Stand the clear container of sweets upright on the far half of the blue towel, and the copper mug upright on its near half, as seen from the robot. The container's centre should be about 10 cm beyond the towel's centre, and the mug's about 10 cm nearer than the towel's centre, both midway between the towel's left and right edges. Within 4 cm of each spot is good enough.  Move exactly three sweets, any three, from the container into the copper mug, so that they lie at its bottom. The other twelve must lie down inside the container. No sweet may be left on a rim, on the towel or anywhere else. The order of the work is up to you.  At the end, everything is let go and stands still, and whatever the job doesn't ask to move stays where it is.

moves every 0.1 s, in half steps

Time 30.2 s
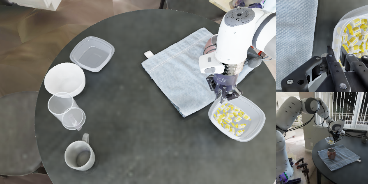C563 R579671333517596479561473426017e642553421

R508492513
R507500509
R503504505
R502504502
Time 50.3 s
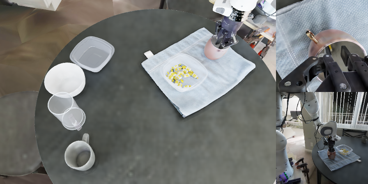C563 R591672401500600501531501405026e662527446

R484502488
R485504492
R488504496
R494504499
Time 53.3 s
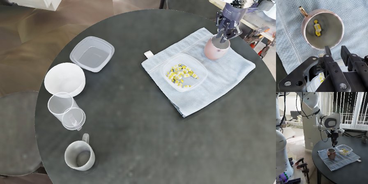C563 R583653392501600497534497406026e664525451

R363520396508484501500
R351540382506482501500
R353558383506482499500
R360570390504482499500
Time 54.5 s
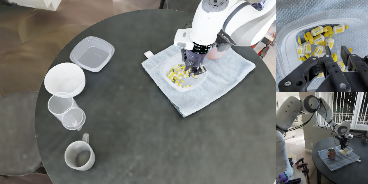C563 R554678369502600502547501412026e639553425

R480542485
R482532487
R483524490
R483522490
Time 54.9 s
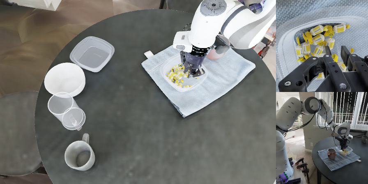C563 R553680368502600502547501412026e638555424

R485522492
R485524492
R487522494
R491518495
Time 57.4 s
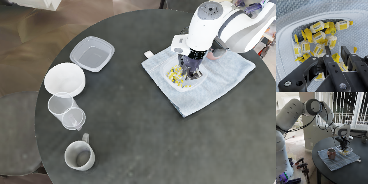C563 R551684367501600501548500412026e636557423

R509518511503500496500
R510524514
R507522511
R503518506
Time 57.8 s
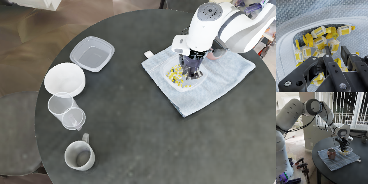C563 R553686369502600502548501412026e636557423

R499514504
R498510500
R496510499
R496510499
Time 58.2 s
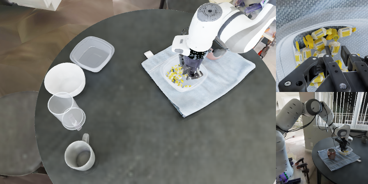C563 R553686369502600502548501412026e636557423

R496508499
R496506497
R495502495
R495500495
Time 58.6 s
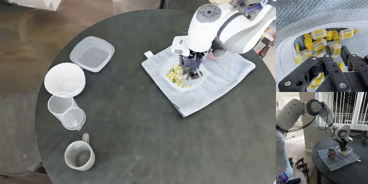C563 R554687370503600502548501412026e636558423

R495500495
R495500495
R495500495
R496500497
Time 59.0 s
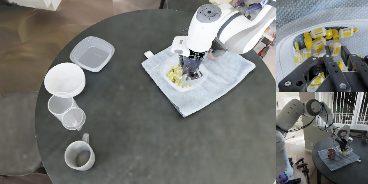C563 R553687369502600502548500412026e636558423

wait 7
R504498501
R508498503
R510498503
R512498504
R512498504502500500474
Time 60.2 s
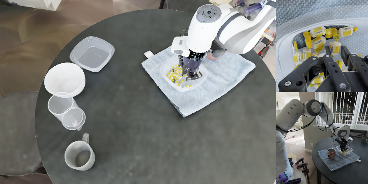C563 R553687369502600502548500413024e636558423

R511498506502500500474
R511498506502500500479
R511498506502500500484
R511498506502500500484
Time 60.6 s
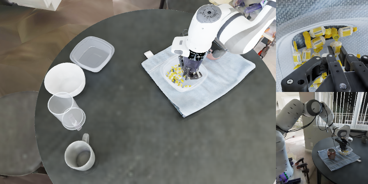C563 R553687369502600502549500413016e636558423

R511498506502500500484
R509496505
R509496507
R509496507
R507496507
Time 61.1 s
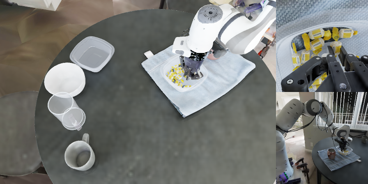C563 R554687369502600502549500413016e636557423

R501472506
R497448504
R494402501
R495364503
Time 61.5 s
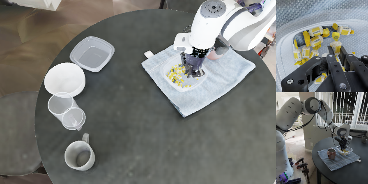C563 R554681368501600501549500413016e638554425

R499350506500502500490
R503350508500502502490
R505384511
R507418511
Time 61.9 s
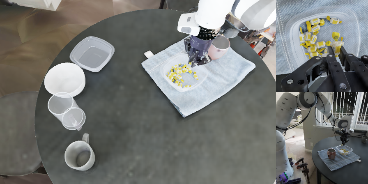C563 R553661368500600499549499413016e643545429

R507456511
R503482508
R501496508
R499498508
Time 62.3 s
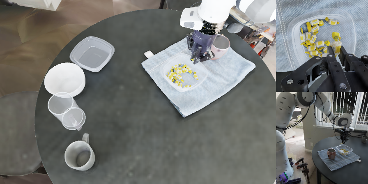C563 R555657368500600499549499413016e645542431

R495496505
R493494505
R494494503
R494494499
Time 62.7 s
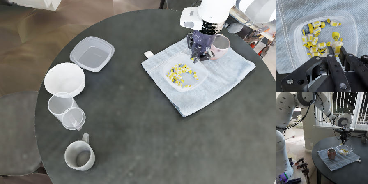C563 R555657370500600500549500413016e645542431

R495494495
R495496495
R497498495
R496502497
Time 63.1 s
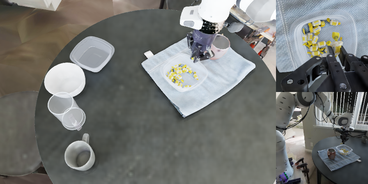C563 R554655369500600501548500413016e645542431

R498504500
R498506500
R498506500
R498506500
R498504500
R498504500
R496502497
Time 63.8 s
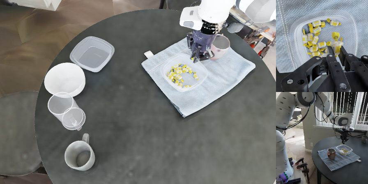C563 R554656369501600501548501412016e645543431

R496500497
hold
hold
hold
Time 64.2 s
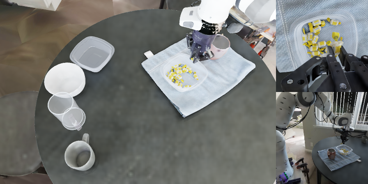C563 R554656369500600501548501412016e645542431

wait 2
R518500517498506500490
R536498533498514500490
R574494565498536500490
R608488592498556502490
R640478610498572502490
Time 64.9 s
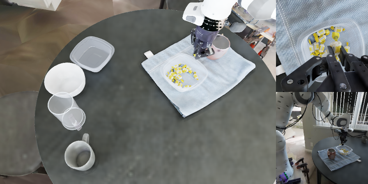C563 R559657377501600502531502405016e649538434

R659474623496582501490
R659476619494574501490
R652484612494566501490
R628508593494546501490
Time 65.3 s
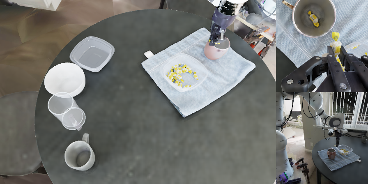C563 R577655392501600503494503400016e660528445

R605528571494530503490
R573550544494516503490
R549564527496508501490
R531568512
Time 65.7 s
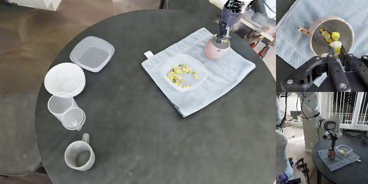C563 R586662399501600502485502401016e664525449

R520572503
R514564498
R513554496
R511534495494498501514
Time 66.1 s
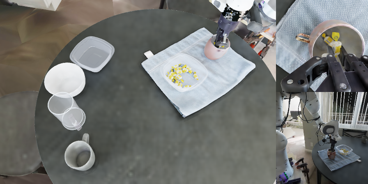C563 R587671400501600503483503402016e661527445

R510518497494496501511
R510506497494496501511
R510500497494496499500
R512500498494498499500
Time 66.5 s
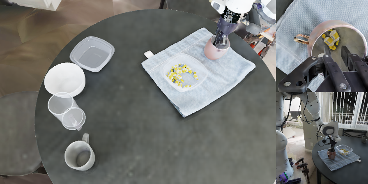C563 R587672400500600503483503401027e660528444

R512500498494498499500
R510500499494498499500
R510500503
R507498505
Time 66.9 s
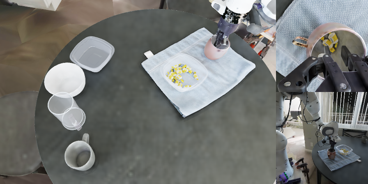C563 R588673399501600501484501401027e660528444

R503494505
R504492501
R502494498
R502496498
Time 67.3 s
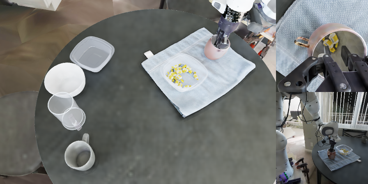C563 R588673399500600500484500401027e661528445

hold
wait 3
R500476500
R500452500
R494422497
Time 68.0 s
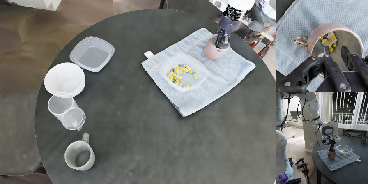C563 R588670399500600499485499401027e662526446

R490400497502504500500
R464406481504514501500
R440422465504522501500
R404458438506536499494
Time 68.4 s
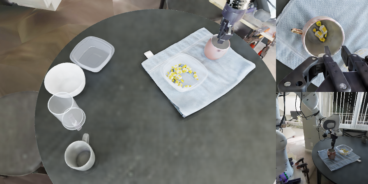C563 R584656395500600496480496402026e665524451

R374490418508548499494
R352516401510558497500
R338536389510564497500
R342552389510562497500
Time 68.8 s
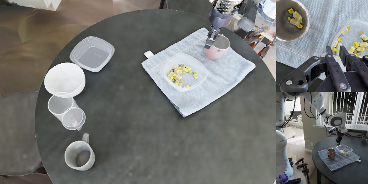C563 R567653382500600496454496411021e657531441

R347562394510560497500
R377582414508550497500
R400596434508544497500
R433614456508534497500
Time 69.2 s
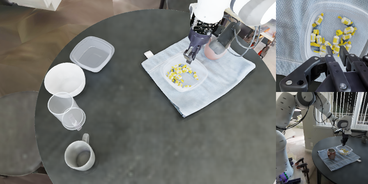C563 R551662371500600497435497424021e645545428

R456622470508528497500
R471612478506520499500
R476596481504514501500
R478574481504508503500
